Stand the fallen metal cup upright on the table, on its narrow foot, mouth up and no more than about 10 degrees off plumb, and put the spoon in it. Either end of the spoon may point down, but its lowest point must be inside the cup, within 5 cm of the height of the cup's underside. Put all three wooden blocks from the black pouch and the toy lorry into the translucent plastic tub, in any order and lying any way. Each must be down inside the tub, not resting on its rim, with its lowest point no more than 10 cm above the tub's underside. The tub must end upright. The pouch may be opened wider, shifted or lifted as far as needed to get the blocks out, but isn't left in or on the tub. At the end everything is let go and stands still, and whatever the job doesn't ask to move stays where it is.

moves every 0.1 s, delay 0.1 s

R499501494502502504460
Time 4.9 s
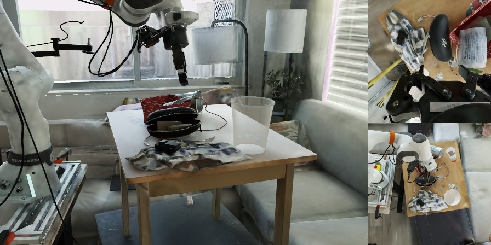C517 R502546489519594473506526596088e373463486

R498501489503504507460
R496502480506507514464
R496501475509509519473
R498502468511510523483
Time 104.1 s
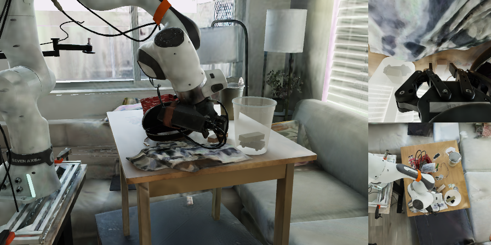C517 R524581474535583543423499563049e405465478

hold
hold
hold
R500500500500500500460
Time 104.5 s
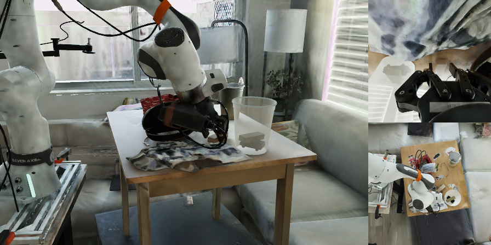C517 R524581474535583543423499563049e405465478

R500500500500500500460
R500500500500500500460
R500500500500500500465
R500500500500500500474
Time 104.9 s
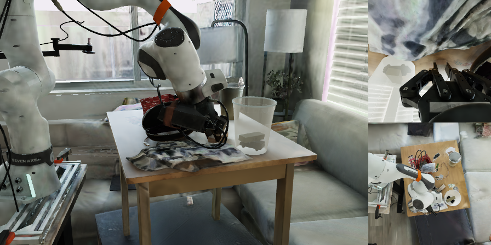C517 R525581474535583543423500563025e405465478

R499500500500500500476
R499500500500500500476
R499500500500500500476
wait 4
R499489500
R499479500
R498463499499501501490
R496450498498502503490
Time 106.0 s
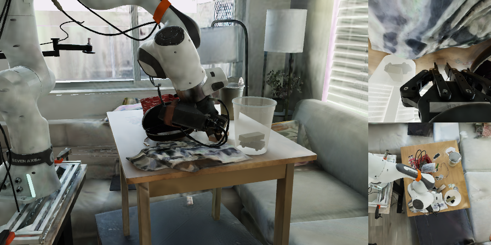C517 R526578474536583543423501564025e403465478

R492436496497503506490
R489428494495503509490
R489424491493505511490
R490425488492506512490
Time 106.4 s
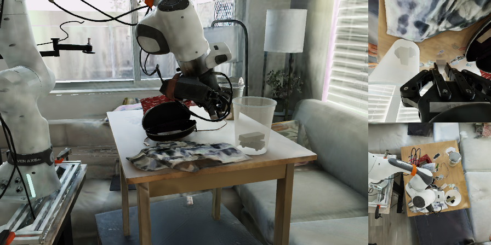C517 R526559473533586538424500565025e396463478

R496429484489508515490
R502434481487509517490
R514447478485510519490
R523460475483511520490
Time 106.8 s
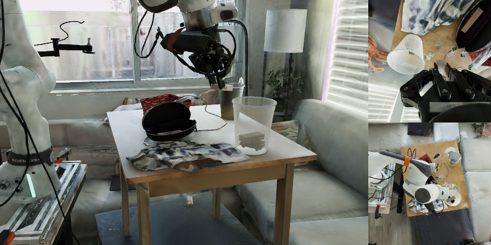C517 R526537470525593527428499569025e394463479

R534480472483512521490
R539494471483512521490
R535502474487510517490
R531504476489509515490
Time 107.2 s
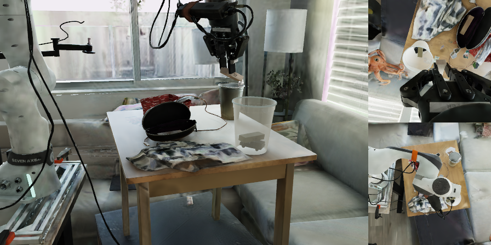C517 R534532465510599511434498575025e406466479

R525503477490508512490
R520499479490507511490
R517498482491507509490
R514497484492506508490
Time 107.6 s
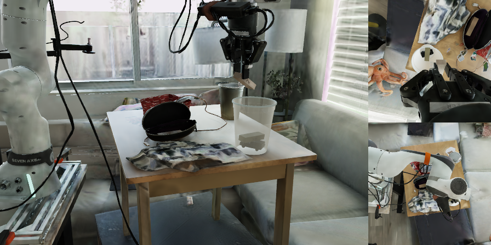C517 R540534461502600504437498578025e419470478

R509496487494506506490
R507496488494505506490
R506496488494505506490
R506497487493506506490
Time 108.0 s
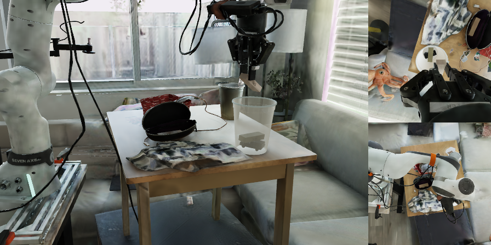C517 R543535460498600501439498579025e425474477

R507497487493506506490
R505497488494505505490
R503497490495505504490
R501496491496505503490
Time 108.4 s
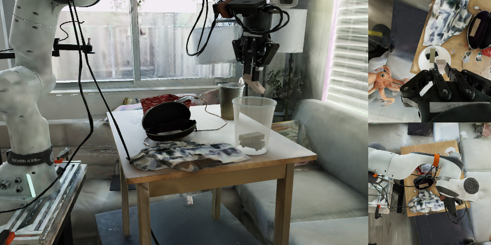C517 R545535458495600499440498580025e430476477

R499495491496504503490
R498494491496504503490
R497495491496504503490
R498496494497503502490
